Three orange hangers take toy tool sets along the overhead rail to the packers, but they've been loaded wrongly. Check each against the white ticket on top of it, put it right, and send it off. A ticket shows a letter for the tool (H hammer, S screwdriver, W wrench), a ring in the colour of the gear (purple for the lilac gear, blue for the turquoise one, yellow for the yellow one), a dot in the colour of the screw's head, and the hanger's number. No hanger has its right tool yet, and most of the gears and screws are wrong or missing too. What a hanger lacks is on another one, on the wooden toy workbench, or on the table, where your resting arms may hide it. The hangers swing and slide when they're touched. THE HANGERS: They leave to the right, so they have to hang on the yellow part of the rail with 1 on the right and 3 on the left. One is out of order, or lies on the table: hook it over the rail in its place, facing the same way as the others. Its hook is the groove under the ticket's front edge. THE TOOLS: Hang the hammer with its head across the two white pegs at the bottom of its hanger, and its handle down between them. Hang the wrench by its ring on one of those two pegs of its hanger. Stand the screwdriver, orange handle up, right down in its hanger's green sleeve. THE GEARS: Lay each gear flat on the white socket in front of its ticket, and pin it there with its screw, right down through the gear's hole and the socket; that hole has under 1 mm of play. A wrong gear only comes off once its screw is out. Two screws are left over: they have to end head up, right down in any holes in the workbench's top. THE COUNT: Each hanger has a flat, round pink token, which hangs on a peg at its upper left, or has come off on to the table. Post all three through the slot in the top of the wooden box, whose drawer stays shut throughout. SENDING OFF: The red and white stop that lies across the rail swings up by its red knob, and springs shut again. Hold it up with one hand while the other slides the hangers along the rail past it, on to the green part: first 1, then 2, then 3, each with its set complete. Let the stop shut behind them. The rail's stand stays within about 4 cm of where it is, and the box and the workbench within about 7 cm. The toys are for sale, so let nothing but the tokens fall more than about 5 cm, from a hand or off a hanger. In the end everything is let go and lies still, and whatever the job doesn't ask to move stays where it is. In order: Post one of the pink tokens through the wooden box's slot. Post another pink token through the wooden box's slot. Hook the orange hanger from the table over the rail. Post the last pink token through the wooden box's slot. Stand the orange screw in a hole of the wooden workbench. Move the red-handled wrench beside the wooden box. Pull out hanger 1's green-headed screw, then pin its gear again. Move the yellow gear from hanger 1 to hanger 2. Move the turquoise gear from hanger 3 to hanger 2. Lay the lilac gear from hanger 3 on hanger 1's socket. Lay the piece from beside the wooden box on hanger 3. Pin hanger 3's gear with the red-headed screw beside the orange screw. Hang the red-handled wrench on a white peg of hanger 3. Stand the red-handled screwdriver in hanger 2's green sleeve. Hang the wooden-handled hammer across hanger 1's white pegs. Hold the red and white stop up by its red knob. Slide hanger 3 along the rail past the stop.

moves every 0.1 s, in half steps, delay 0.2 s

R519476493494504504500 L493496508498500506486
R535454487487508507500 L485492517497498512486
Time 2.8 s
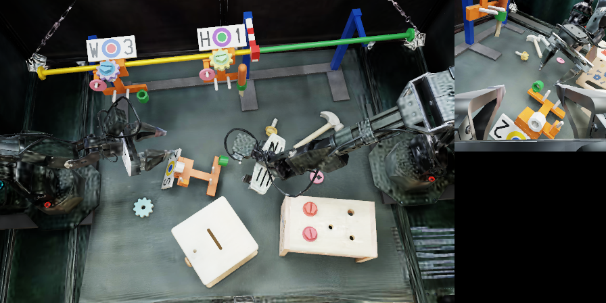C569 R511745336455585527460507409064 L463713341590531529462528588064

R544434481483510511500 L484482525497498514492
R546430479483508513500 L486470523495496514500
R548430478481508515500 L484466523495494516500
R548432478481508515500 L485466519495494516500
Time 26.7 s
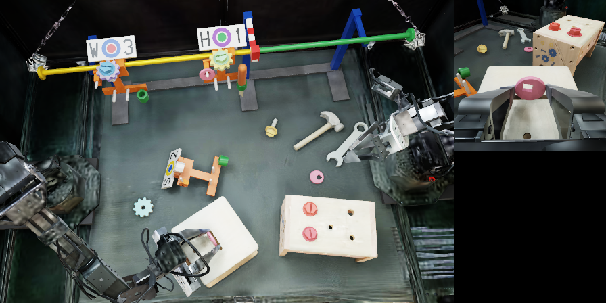C569 R561688323423562486455432442064 L490719284579531552445501583036

R496502500 L493514510
R496500500 L500500500
L500500500500500500490
R496500500 L500500500
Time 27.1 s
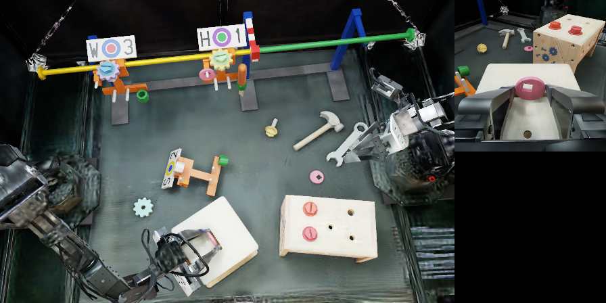C569 R561688323423562486455432443064 L490720284580530553445501583036

R496500500 L498498504
R496498500 L496496504
R496500500 L496496502
L498498506
R496500500 L502502506
R496500500 L504502506
R496498500 L503504508
R496500500 L505506508
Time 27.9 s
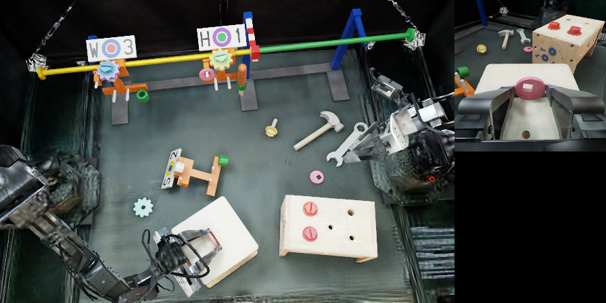C569 R561688323423562486455432442064 L491720284580529552445501584036

R496500500 L505508510
L505510512
R496500500 L507510515
L505512516
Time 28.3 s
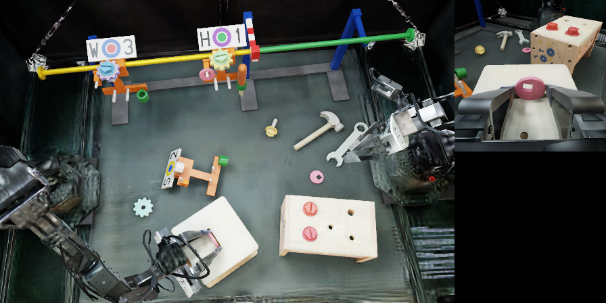C569 R561688323423562486455432442064 L491720284581528552446501584036

L503510516
R496500500 L501510516
R496500500 L501510514
L501510514
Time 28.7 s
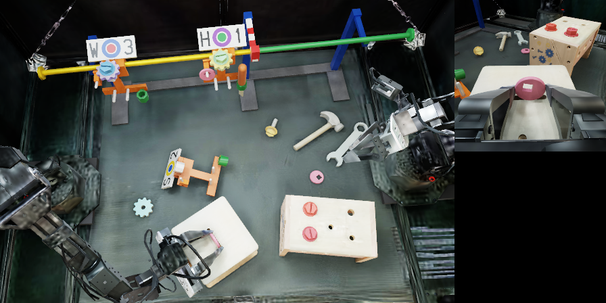C569 R561688323423562486455432442064 L492720283581528551446501584036

L501512514
L501510516
L501510516
L499512516
L499512514
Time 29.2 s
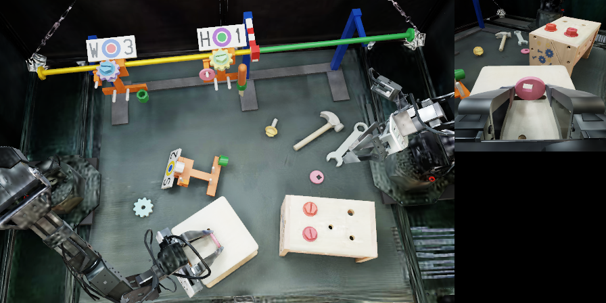C569 R561689323423563486455432442064 L492720283581528551447501584036

R498496500 L499510516
L499510516
L499510514
L499502516
L499496516498496504490
L499490514
L499482514
L499484516
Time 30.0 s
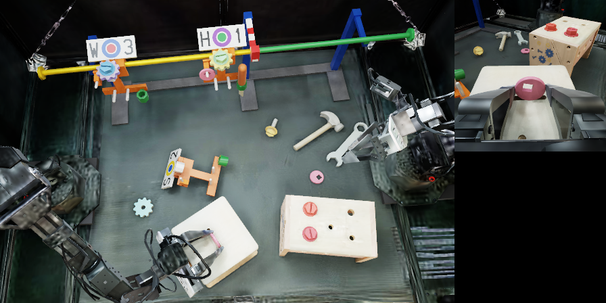C569 R560689323423563486455432442064 L492720283581529551447501584036

L499486514
L501486514
R498496498 L501486514
R500498500 L501484512
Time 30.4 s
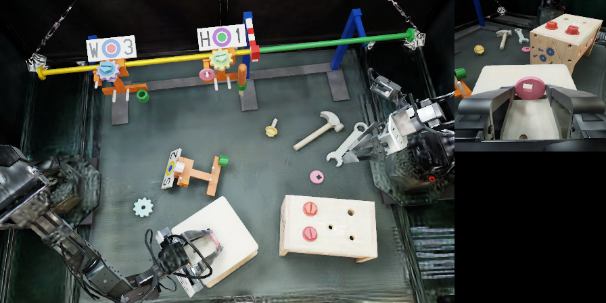C569 R560689323423563486455432442064 L492720284580530551446500584036

L501486512
L501484512
L501488510
L500492506
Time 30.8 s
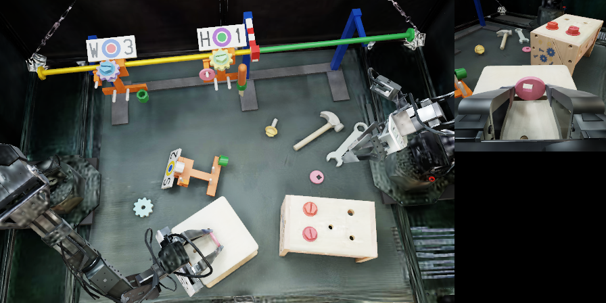C569 R560688323423563486455432443064 L492719284580530552446501584036

L500494506
L500494504
L500496504
L500496504
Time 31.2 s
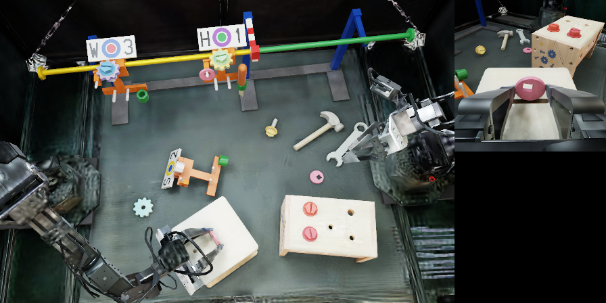C569 R560688323423563486455432442064 L492718285580530552445501584036

L500496506
L500494506
L500496504
L498498504
hold
L500498504
L500498504
L500498502
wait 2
L492500499
L486500497
L482502497502500502490
L479502492
L481502491
L487502491
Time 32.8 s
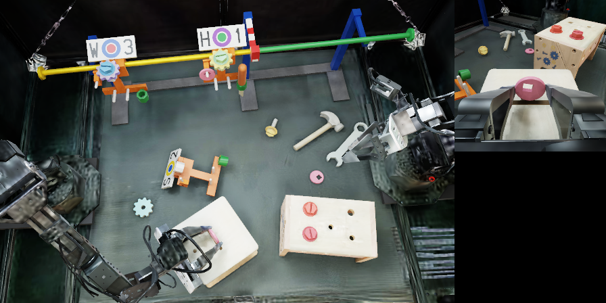C569 R560688323423562486455432442064 L491718285579530553444501583036

L490502495
L492504495
L492504497
L494504496
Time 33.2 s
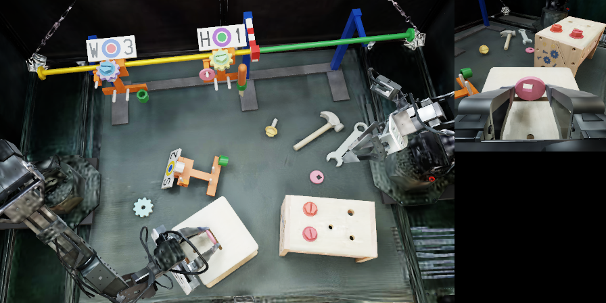C569 R560688323423562486455432442064 L489718285579530553445501583036

L495502492
L494504494
L494504496
L494504496
L494504496
L494504494
L494502494
L494502496
L494502496
L496502498
L496502496
L496502498
L496504496
L496502496
L496504498
L496502498
L496502498
L496502498
L496502498
L496504498
L494502494
L495502492
L495504492
L496504494
L496504496
L496502496
L496502496
L496504496
L498502496
L496504496
L496502496
L496502496
L496504496
L498504496
L496504496
L496504496
L496504496
L498502496
L496504496
L496504496
L498502496
L496504496
L498502496
L496504496
L498502496
L498504496
L498502496
L498508494
L496514494
L498516494
L498522496
L498524496
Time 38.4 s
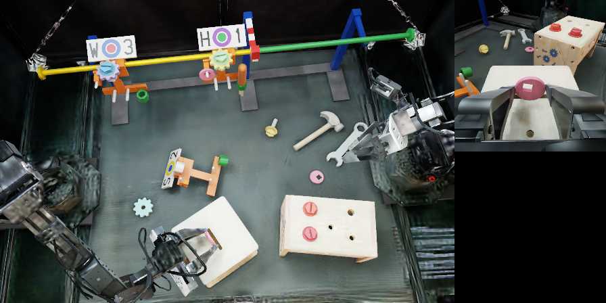C569 R560688323423562486455432442064 L489718284580530552445501583036

L498522498
L496524498
L496526496
L496524496
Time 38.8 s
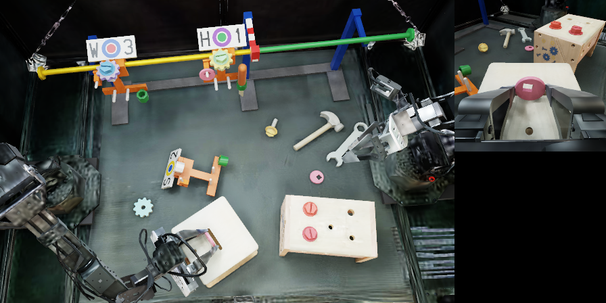C569 R560688323423562486455432442064 L489720284580530553445501583036

L500500500500500500490
L500500500
hold
L500504496
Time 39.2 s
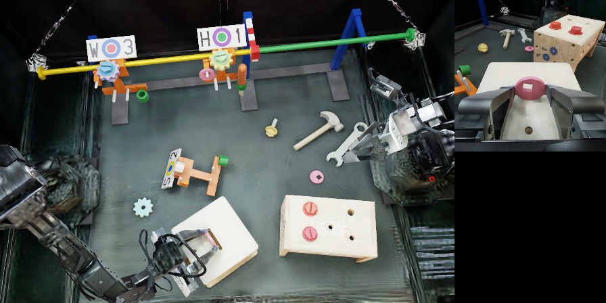C569 R560688323423562486455432442064 L489720284580529552445502583036

L502506498
L504506500
L506510500
L508510503
L508510505
L510512505
L509514509
L511518509
L509516509
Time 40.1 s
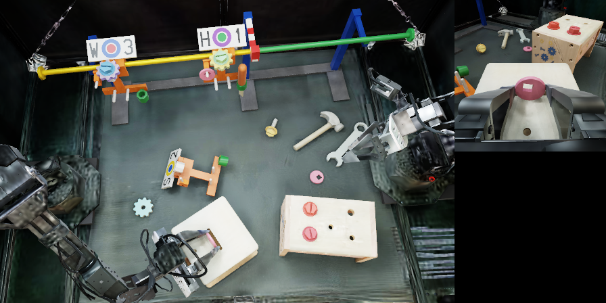C569 R560688323423562486455432442064 L490720284581529552446501584036

L507516509
L503518508
L505516508
L503518508
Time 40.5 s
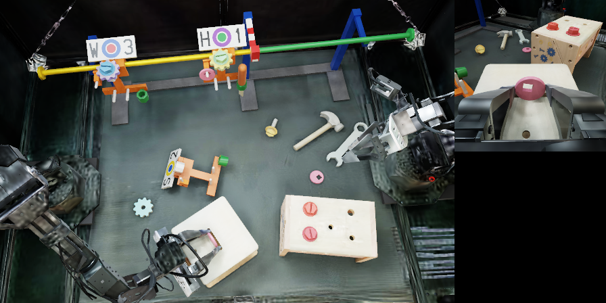C569 R560688323423562486455432442064 L490720284581529551446502584036

L504516506
L503518508
L503518508
L503518508
L503516508
L503516508
L504516506
L504516506
L501516508
L502516506
L501516508
L502516506
L502510506
L501502508
L502496506
L502490506
L501488508
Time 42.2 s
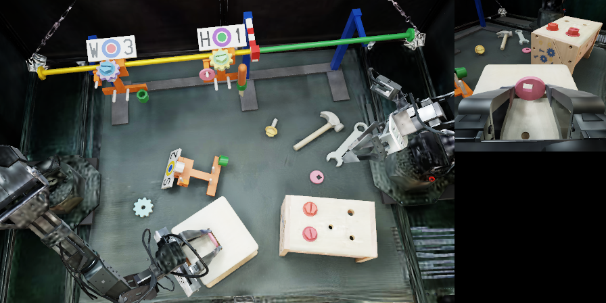C569 R560688323423562486455432442064 L491720284581529551446501584036

L502490504
L502492502
L504492500
L502492500
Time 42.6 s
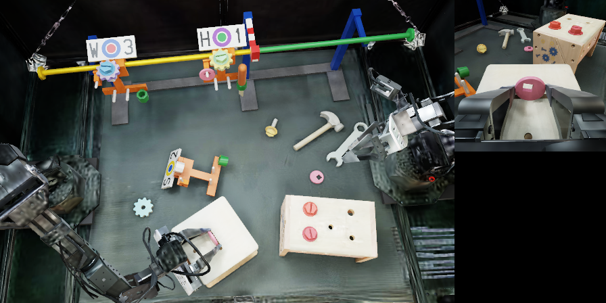C569 R560688323423562486455432442064 L491720285580530552445501584036

L504490500
L504490500
L504492500
L504492500
L504492500
L502490500
L502492498
L502494498
L502496498
L500496500
L500494500
L502496500
L502496500
hold
L500494500
L500490502502500502490
L500492502
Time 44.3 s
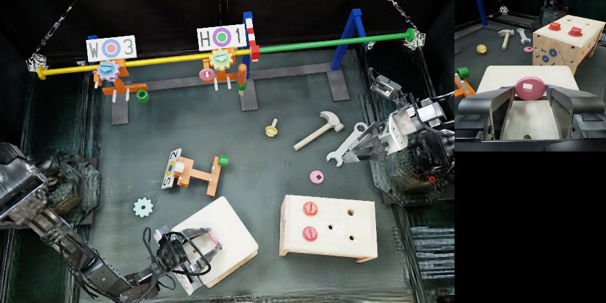C569 R560688323423562486455432442064 L491719285580530552445501583036

L500494502
L502496498
hold
hold
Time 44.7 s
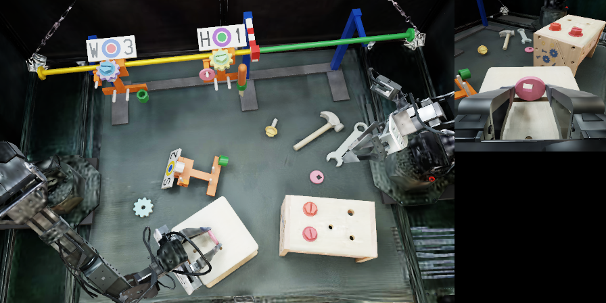C569 R560688323423562486455432442064 L491718285579531552445500584036

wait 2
L500504500
L498512502
L500512502
L498516502
L498526504
L498526502
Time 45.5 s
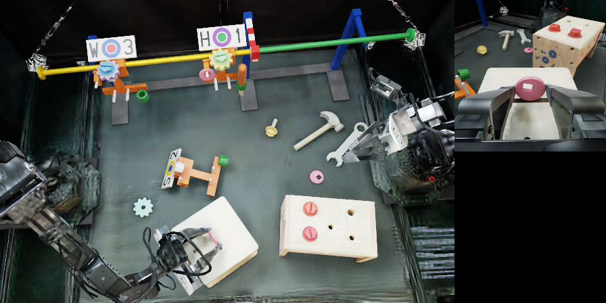C569 R560688323423562486455432442064 L491718285580530552445501583036

L496530504
L496530504
L496530506
L500500500500500500490
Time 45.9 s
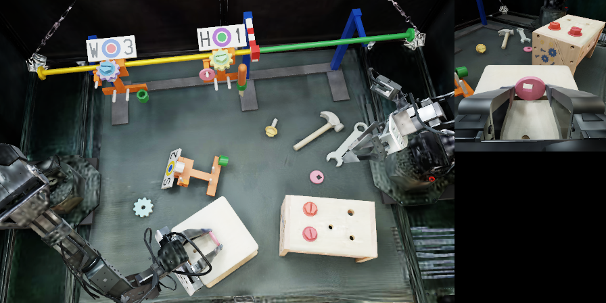C569 R560688323423562486455432442064 L492720284580530552445502583036

L500500500
hold
hold
L500502500
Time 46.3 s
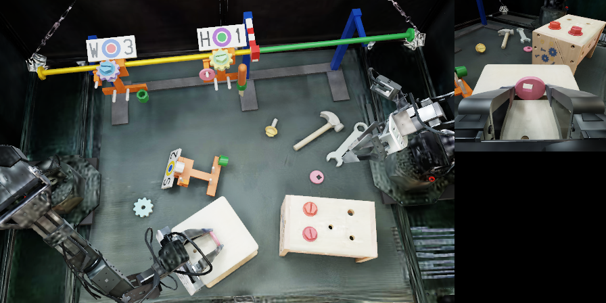C569 R560688323423562486455432442064 L492720285580530552445502583036

L504504502
L506506502
L506508502
L508510505
L508510505
L508512505
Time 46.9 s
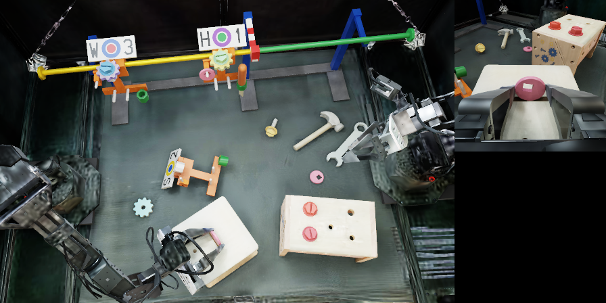C569 R560688323423562486455432442064 L492720285580530552445502583036

L509514509
L509514509
L507512509
L505510510
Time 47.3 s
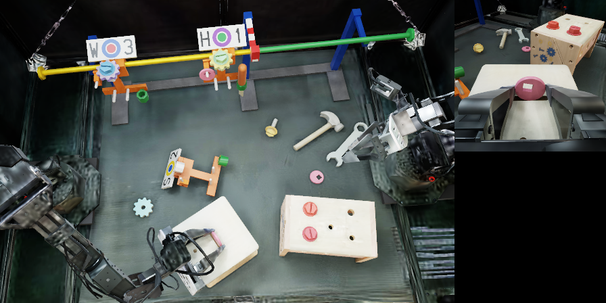C569 R560688323423562486455432442064 L493721284581530551446502584036

L505510510
L505512510
L505510510
L505512508
L505510510
L503512510
L503512510
L505510508
L505510508
L505510508
L503512508
L503510510
L503508508
L503510508
L501510508
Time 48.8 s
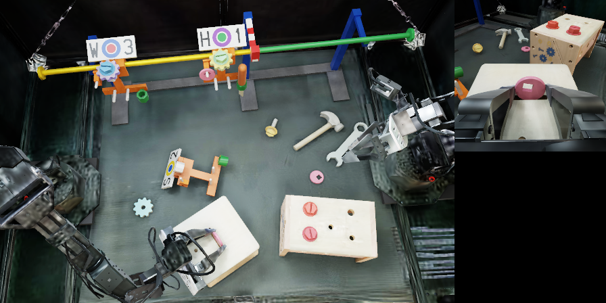C569 R560688323423562486455432442064 L493721285580530551446502584036

L503508508
L503508508
L503508508
L501508510
L501508510
L501506508
L501506508
L501506508502498500514
L501506508500498500513
L501506508500498500511
L498504500
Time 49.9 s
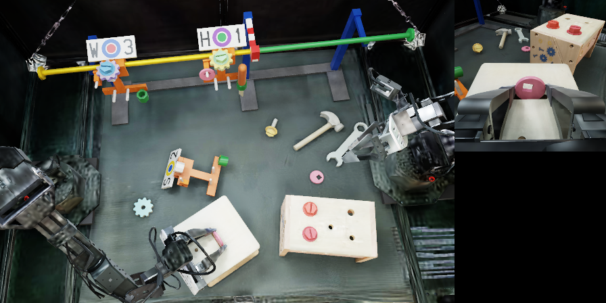C569 R560688323423562486455432442064 L494722286580530552445502583047

L494504494
L496506494
L496504494
L494504494
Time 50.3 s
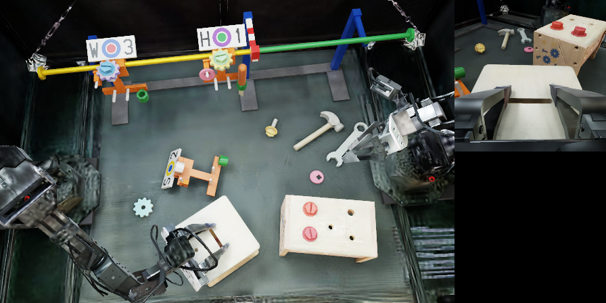C569 R560688323423562486455432442064 L494722286580529553444502583048

L495504492
L494504494
L494504494
L494506494
L494506494
L494506494
L494504494
L496504494
L496504496
L496502498
L496504496
L496504496
L496502496
L496504498
L496504498
L496504496
L498502496
hold
L498502498
L498504498
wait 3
L490480493
L483456487
L480432498502494502500
L485414517504486502500
L496422550504474506500
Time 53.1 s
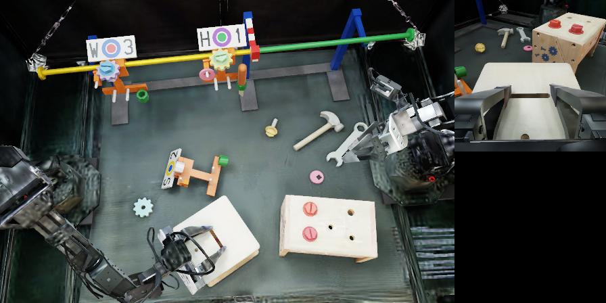C569 R560688323423562486455432442064 L491719284579531553445499583048

L505434571503468508500
L509452565502472506500
L511456573502472506500
L510452577503470508500
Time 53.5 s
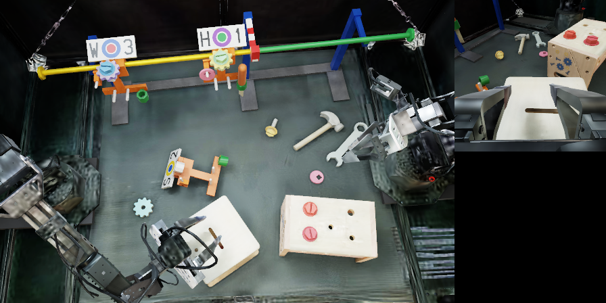C569 R560688323423562486455432442064 L490711292569533565434491575048

L511454573502472506500
L510452579502472504500
L510448581504472506500
L510448583504472506500
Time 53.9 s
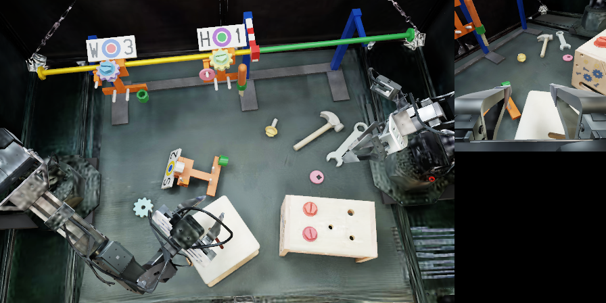C569 R560688323423562486455432442064 L490707303556535575425483564048

L508448585504470506500
L508448587503470508500
L506450583504472506500
L504454585503470508500
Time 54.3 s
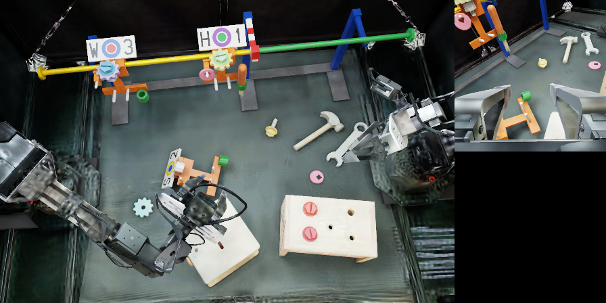C569 R560688323423562486455432442064 L491701316541535584418474551048

L504456587505470510500
L502460582505472510500
L502462584505472508500
L500460586505472510500
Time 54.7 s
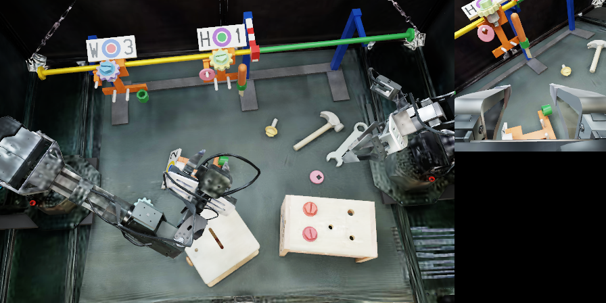C569 R560688323423562486455432442064 L491696329525535590414466537048

L497462588503472508500
L497462592503470510500
L497458590505470510500
L498460584505472510500
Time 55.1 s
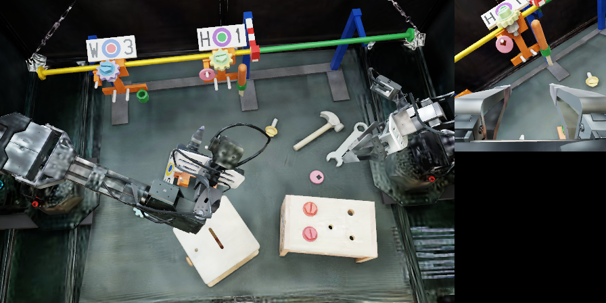C569 R560688323423562486455432442064 L490691342508534594413457523048

L495460588507470511500
L494460584505472510500
L492462578505474508500
L494470554504482502500
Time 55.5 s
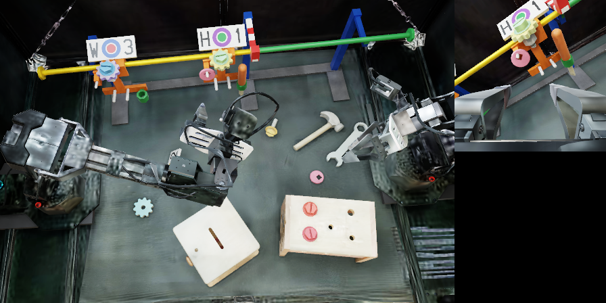C569 R560688323423562486455432442064 L490687355490531595415448508048

L493482546504488500500
L493490542504490498500
L493492546502490498500
L493492544502492498500
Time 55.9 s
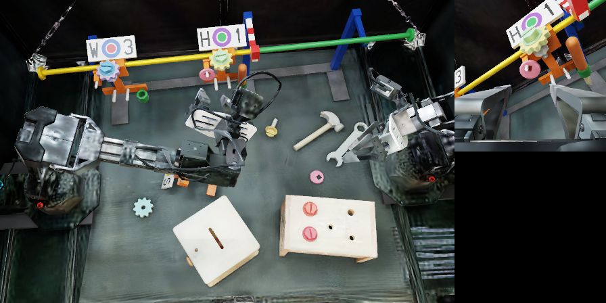C569 R560688323423562486455432442064 L489687361482529594417445501048

L495490538502494498500
L493490534502494498500
L494492530502494498500
L494492532502494498500
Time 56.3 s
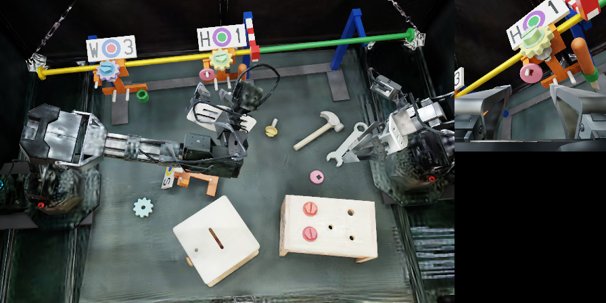C569 R560688323423562486455432442064 L488688365479529593417444499048

L494492532502494498500
L494490528
L494488524
L495486520
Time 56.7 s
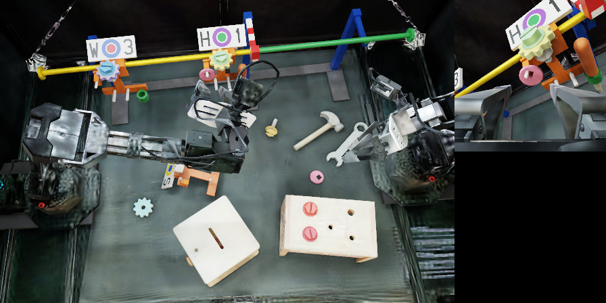C569 R560688323423562486455432442064 L488689368477529593418443498048

L495484518
L495486518
L495486518
L495486516
L495486514
L497488508
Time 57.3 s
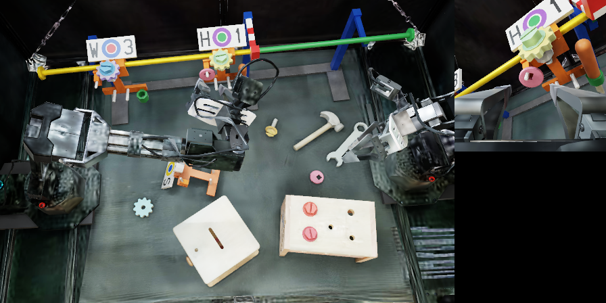C569 R560688323423562486455432442064 L487689369476528593418443497048

L500490504
L500490500
L500492500
L500492500
